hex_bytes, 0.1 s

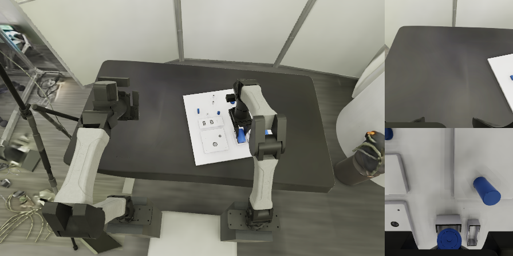R 219 883 438, 4 99 -14, 99 -1 15, 30. L -245 702 444, 3 66 75, 100 1 -5, 73. Camera 934, 0 88 47, 100 0 0

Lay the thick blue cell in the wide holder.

803800804800800800ACE800800800800800800040
